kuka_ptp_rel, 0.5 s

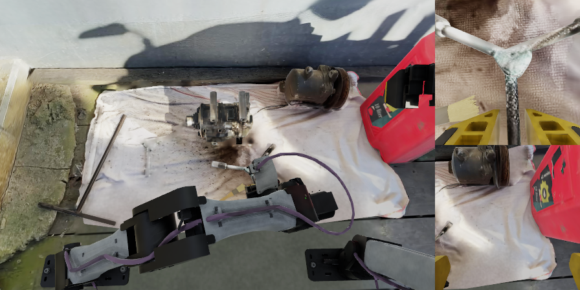R joints -14 78 101 -85 -5 -10, 271 -361 315, 47 -2 -88, -4 -100 0, 94. L joints -78 140 110 -64 -37 -96, 192 -107 7, 57 19 -80, 29 -96 -2, 19. Camera 10 2 710, 40 -1 -92, -2 -100 0

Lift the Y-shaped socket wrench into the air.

L: PTP_REL {A1 0.15, A2 0.14, A3 0.19, A4 0.39, A5 -0.21, A6 0.22}
L: GRIP(0.0)
